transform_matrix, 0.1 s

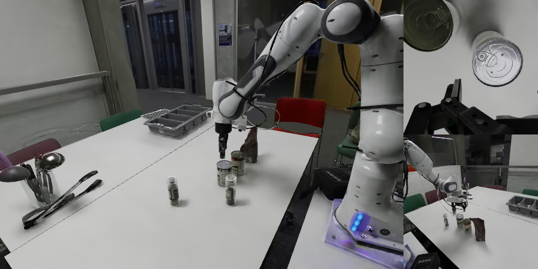R 540 -8 161, 2 -1 -100, -42 91 -1, 87. Camera 82 752 654, 55 -73 -40, -81 -59 -5
matrix: -0.906 -0.423 0.017 0.540 -0.423 0.906 -0.008 -0.008 -0.012 -0.015 -1.000 0.161; gripper: 0.087

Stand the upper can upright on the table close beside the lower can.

matrix: -0.906 -0.423 -0.002 0.533 -0.423 0.906 0.008 -0.004 -0.001 0.008 -1.000 0.163; gripper: 0.088
